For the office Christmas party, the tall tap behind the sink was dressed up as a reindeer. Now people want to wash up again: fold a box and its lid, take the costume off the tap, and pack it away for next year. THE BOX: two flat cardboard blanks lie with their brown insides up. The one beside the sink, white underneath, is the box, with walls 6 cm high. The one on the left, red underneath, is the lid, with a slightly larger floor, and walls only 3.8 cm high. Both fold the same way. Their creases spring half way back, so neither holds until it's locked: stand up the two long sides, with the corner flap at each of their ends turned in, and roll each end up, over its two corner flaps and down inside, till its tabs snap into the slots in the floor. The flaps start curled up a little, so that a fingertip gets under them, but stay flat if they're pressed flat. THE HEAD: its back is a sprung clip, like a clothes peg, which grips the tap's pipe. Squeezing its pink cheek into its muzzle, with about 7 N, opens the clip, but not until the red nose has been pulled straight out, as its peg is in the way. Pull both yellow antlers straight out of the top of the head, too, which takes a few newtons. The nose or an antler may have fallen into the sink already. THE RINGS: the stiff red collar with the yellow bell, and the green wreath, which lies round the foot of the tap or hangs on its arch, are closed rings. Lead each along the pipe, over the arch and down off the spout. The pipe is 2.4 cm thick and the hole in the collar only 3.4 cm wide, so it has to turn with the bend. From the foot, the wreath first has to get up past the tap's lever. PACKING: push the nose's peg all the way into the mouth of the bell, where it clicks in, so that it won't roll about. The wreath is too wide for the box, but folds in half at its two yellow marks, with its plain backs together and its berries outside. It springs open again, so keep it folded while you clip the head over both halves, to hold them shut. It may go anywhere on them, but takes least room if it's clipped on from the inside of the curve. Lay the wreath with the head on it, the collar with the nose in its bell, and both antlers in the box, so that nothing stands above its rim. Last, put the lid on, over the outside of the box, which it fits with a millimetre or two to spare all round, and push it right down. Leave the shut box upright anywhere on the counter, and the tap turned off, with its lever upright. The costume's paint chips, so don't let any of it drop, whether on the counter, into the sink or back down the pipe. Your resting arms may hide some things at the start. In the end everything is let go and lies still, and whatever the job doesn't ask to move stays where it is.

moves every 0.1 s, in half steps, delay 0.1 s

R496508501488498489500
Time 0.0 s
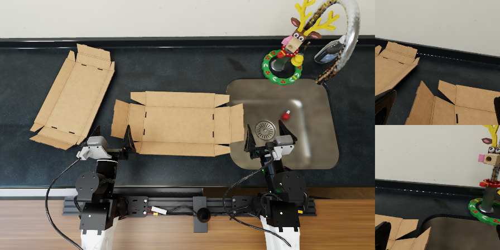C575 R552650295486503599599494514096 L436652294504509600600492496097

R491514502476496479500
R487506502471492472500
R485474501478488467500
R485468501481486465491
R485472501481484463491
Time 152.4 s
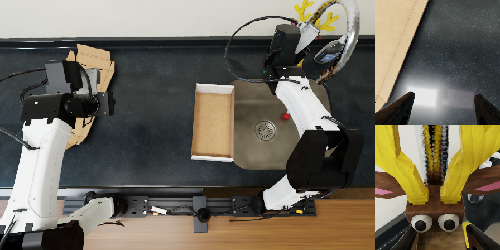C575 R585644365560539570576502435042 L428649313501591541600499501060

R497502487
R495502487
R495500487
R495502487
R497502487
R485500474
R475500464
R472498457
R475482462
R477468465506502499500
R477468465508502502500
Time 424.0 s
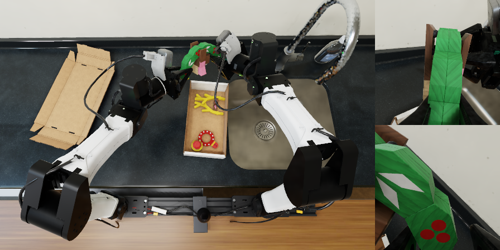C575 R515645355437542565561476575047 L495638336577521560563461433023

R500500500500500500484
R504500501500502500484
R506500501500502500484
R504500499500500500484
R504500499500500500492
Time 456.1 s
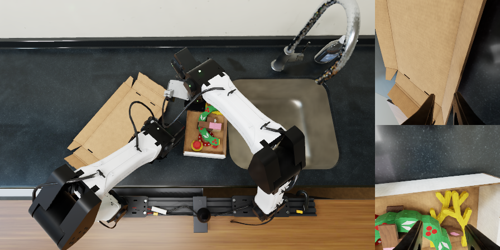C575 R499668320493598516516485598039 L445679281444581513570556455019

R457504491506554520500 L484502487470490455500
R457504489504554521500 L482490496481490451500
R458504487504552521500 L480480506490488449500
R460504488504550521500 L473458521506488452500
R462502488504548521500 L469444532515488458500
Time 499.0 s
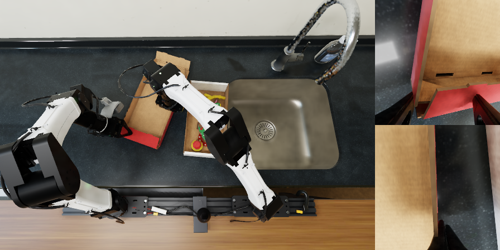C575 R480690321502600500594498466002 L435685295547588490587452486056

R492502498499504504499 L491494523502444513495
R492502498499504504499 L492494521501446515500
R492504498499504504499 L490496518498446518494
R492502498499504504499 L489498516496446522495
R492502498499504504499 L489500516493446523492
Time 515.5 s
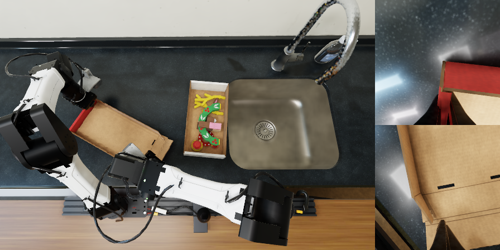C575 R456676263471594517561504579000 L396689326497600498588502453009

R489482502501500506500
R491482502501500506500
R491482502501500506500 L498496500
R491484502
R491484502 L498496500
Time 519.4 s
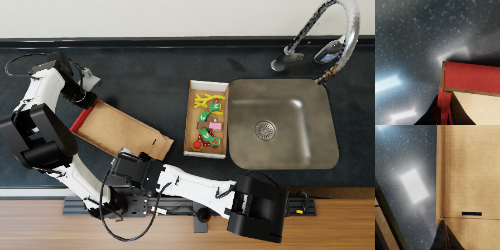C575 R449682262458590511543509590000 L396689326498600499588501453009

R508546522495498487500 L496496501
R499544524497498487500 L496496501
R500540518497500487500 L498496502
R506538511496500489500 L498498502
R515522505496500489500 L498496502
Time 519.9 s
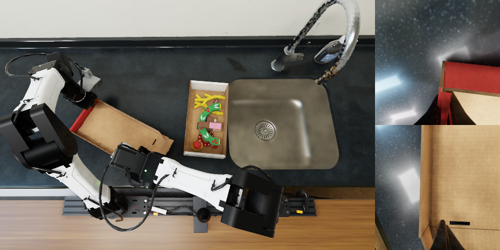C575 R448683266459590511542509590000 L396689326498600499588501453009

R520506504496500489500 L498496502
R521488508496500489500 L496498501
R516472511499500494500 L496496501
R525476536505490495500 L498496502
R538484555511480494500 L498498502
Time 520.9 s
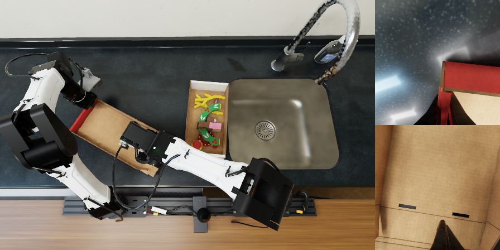C575 R459678282465593513527496596000 L397689326498600499588501453009

R560514565518454483500 L498498502
R545514540513464486500 L498498502
R540514535511468488500 L496496501
R538516532509470487500 L496496501
R540516535508474489500 L498496502
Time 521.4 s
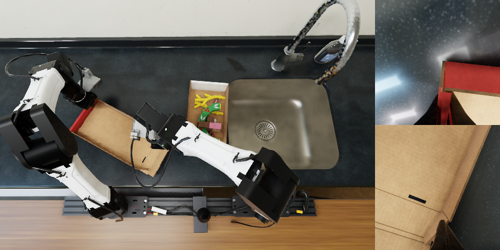C575 R467679294469593516502484599000 L397689326498600499588501453009

R532528525504480491500 L497496504
R521536508502486492500 L498496502
R515544499499492494500 L496496501
R520552494493496493500 L496496501
R525560489490498490500 L498496502
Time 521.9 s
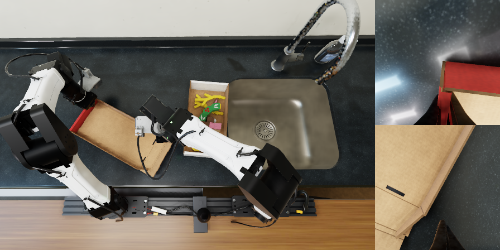C575 R468679299467592520494477597000 L397689326498600499588501453009

R525562489490500490500 L498496502
R525566487490500488500 L498498502
R526570485488502487500 L498498502
R526568485488502487500 L498498502
R526566485488502487500 L496496501
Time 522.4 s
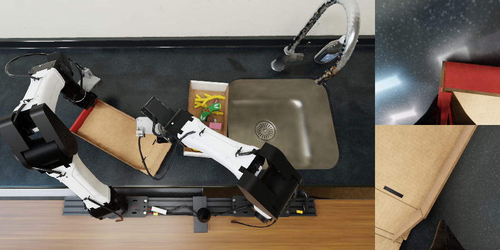C575 R468680299465592521493476597000 L397689326498600499588501453009

R526564485486502487500 L496498501
R526562485487502485500 L498498502
R526562485487502485500 L498498502
R526560485488502487500 L498496502
R525558487488502487500 L498498502
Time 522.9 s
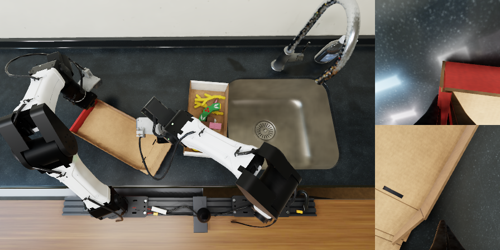C575 R468681299466592520493476597000 L397689326498600499588501453009

R526558485488502487500 L496498501
R526558485488502487500 L496496501
R526558485488502487500 L498498502
R526556485488502487500 L498498502
R525556487488502487500 L498496502
R525556487488502487500 L496496501
R525556487488502487500 L498498502
R525556487488502487500 L498496502
R525556487488502487500 L498496502
R523548488490502488500 L496496501
R516530493493502493500 L496498501
R507512495 L498496502
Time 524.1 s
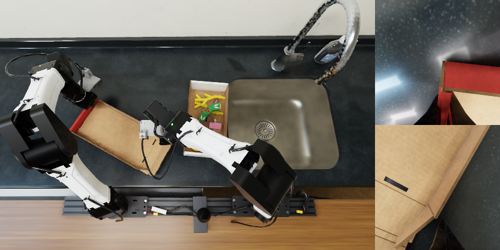C575 R471687298470594517493480598000 L397689326498600499588501453009

R505506497 L498498502
R505506497 L498498502
R505506497 L498496502
R505506497 L498498502
R505506497 L496498501
R505506497 L496498501
R504506499 L498496502
R504506499 L498496502
R504504499 L496496501
L496496501
L498496502
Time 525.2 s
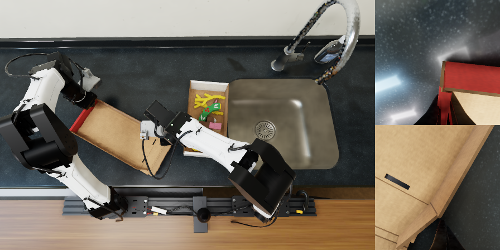C575 R471688297471594516493481598000 L397689326498600499588501453009

L498498502
R499500494 L498498502
R496500489 L498498502
R488498477 L498498502
R482498470 L496498501
R475496462 L496496501
R472494459 L498496502
R467492471 L497496504
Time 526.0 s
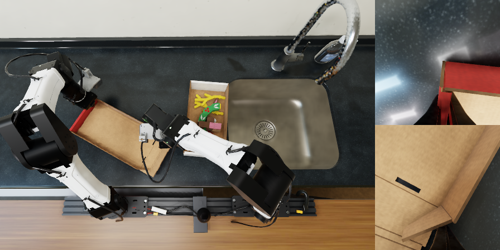C575 R470689294472595515493482598000 L397689326498600499588501453009

R464490485 L498498502
R458490495 L496498501
R448486504 L496498501
R454478507507500506500 L498496502
R462474506507498507500 L498498502
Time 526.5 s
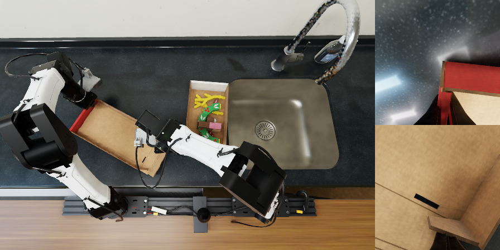C575 R467691290474596513493485599000 L397689326498600499588501453009

R473456505507498506500 L498498502
R475440501507498506500 L496496501
R476426499511496508500 L496498501
R474418499512496511500 L498498502
R479418492521486515514 L498498502
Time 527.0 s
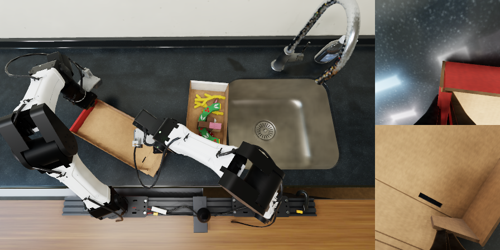C575 R468689289478597510492488599000 L397689326498600499588501453009

R482418488531474519505 L498498502
R495432476536464515500 L496496501
R509454467537458510500 L496498501
R515466466538456506505 L496498501
R517468467538454506505 L498498502
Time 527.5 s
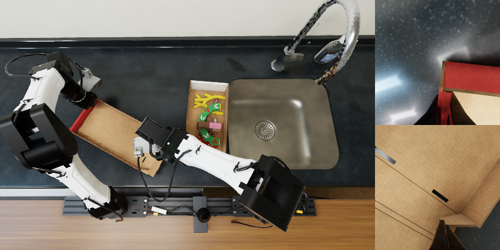C575 R468683285468593519480474594001 L397689326498600499588501453009

R515464468540454506506 L498496502
R515464468540454506506
R515466468540452506505 L498496502
R515468468540452506500 L498498502
R515470466540454504500 L496498501
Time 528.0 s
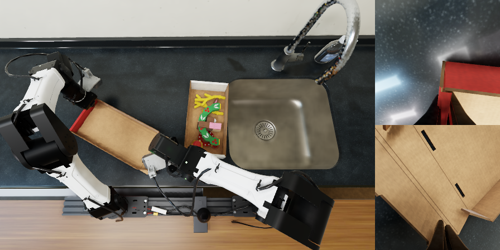C575 R474682277458587526455455577004 L397689326498600499588501453009

R515470464540454504500 L496498501
R515472466540454504500 L498496502
R515470468540454506500 L498496502
R510476471538458506505 L498498502
R508482473536460505505 L496498501
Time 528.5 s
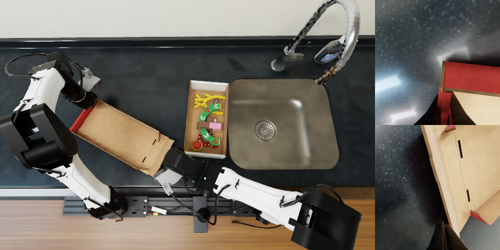C575 R478682271449581529440442556004 L397689326498600499588501453009

R500494480530468504500 L496498501
R495502487524476503500 L498498502
R491498492518484504500 L498498502
R491500496512490502500 L498496502
R490504498508492502500 L496498501
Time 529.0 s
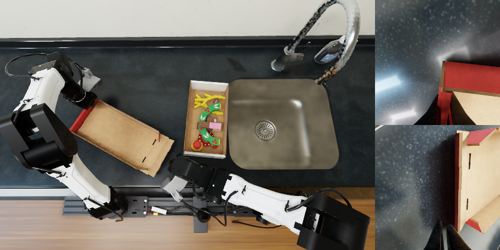C575 R479684268443576531434435539006 L397689326498600499588501453009

R488506500508494502500 L496498501
R490508500506496499500 L496496501
R490510500506496499500
R490506500506496501500 L498498502
R490500500506496501500 L497498504
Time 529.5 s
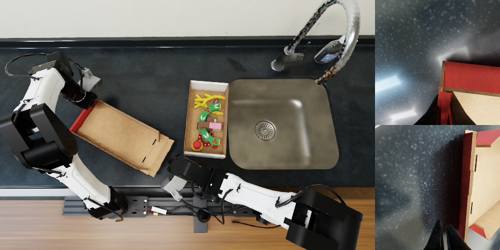C575 R479687269443576531433435537006 L397689326498600499588501453009

R492496498506496501500 L498498502
R492492498505496503500 L498496502
R492490498505496503500 L498498502
R492490498506498501500 L496498501
R492490498505498503500 L496498501
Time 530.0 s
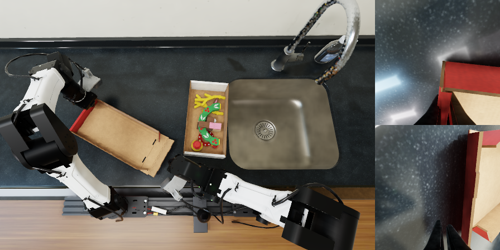C575 R479688269443576530433436537006 L397689326498600499588501453009

R492490500505498503500 L496498501
R492490498505498503500 L498498502
R492490498506498501500
R492490498506498501500 L498498502
R492490498505496503500 L496496501
R492490498505496503500 L498498502
R492490498506498501500 L498498502
R492490498506498501500 L498496502
R492488500505498503500 L496498501
R492488498505496503500 L496498501
R492488498505496503500 L496498501
R492490498505498503500 L498498502
R492488500505498503500 L498498502
R492488500505498503500 L498498502
R492488498505498503500 L496498501
R492488500505498503500 L496498501
R492488500505498503500 L498498502
R492488500505498503500 L498498502
R492488500505498503500 L498498502
R492488500505498503500 L498498502
R492488498505498503500 L498498502
R492490498 L496498501
R494492499 L496498501
R496492501 L496498501
R496492501 L498498502
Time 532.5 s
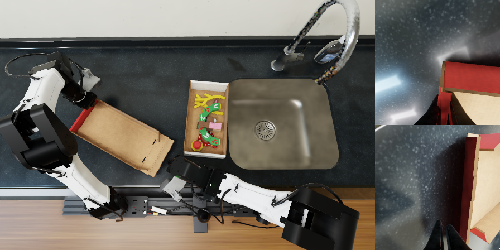C575 R478687268442576531433435536006 L397689326498600499588501453009

R498492502 L498498502
R498492502 L498498502
R498492502 L498498502
R498492502 L498498502
R496492501 L498498502
R496492501 L498498502
R498494502 L496498501
R496494501 L498498502
R503464496 L498498502
R508436491500502502500
R491430492493514507500
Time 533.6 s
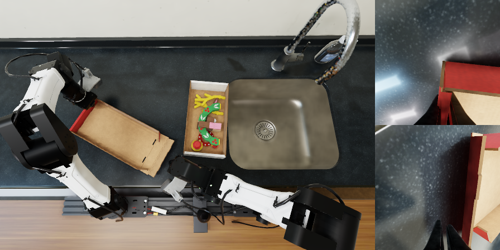C575 R480687267445578530431437536006 L397689326498600499588501453009

R464434499489524514500
R455458499479536514500
R460476498473544511500
R460488498469548510500
R460490498469550510500
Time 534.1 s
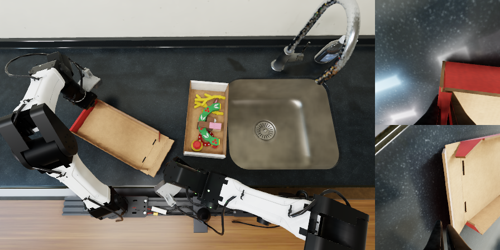C575 R477680264447580530438440550006 L397689326498600499588501453009

R458488497469552512500
R456488497469552512500
R456488495467552512500
R456488495467552512500
R456488495467552512500
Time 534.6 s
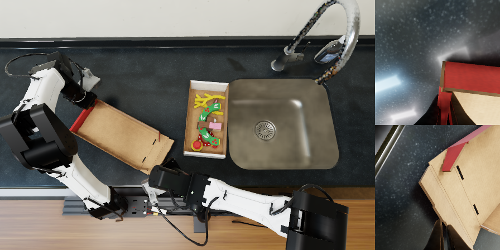C575 R471681262454584529456451575006 L397689326498600499588501453009

R456490493469550512500
R456490493469550512500
R457492491467550510500
R455492491467550510500
R453492490467550512500
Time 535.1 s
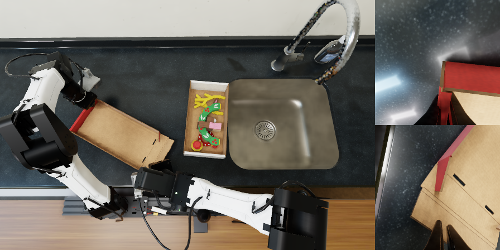C575 R465681260460588525481465592006 L397689326498600499588501453009

R454492486467550512500
R454494486465550511500
R453494482463548511494
R453496482463548511494
R462494484472534508500
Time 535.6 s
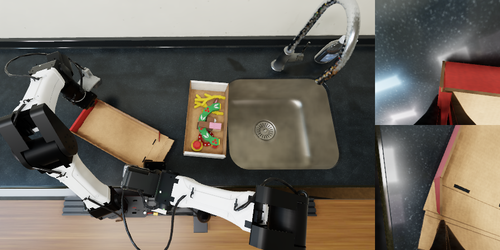C575 R458682259464591521513483598000 L396689326498600499588501453009

R464494485474532509500
R466494485476530507500
R464496485476530507500
R472496486480522506500
R474494488480522506500
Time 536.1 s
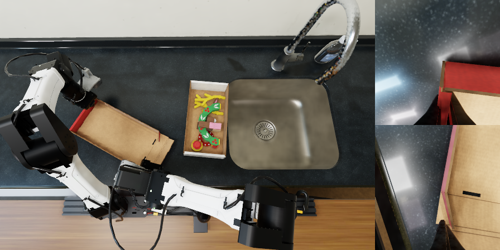C575 R455682257465592516530495595000 L396689326498600499588501453009

R472494488481522504500
R468496487478524506500
R470496488480522506500
R476496489485516505500
R479494492489510504500
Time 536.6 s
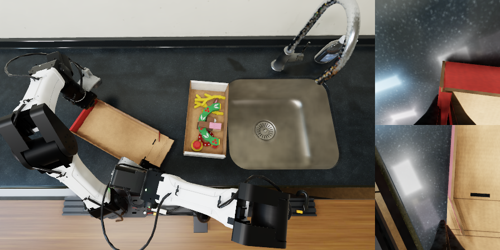C575 R452682256465593513540502592000 L396689326498600499588501453009

R483494492491506502500
R485496493493504503500
R485496495495504503500
R485496495496504501500
R485496495
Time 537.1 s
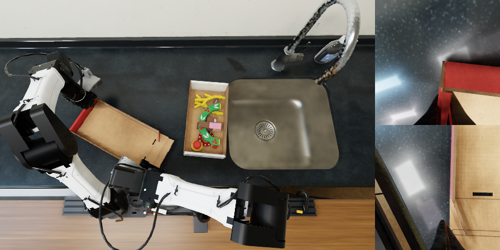C575 R452682256465593512542505590000 L396689326498600499588501453009

R485496495
R484496497
R484494497
R484494497
R484494497
R484496497
R486496497
R489496496
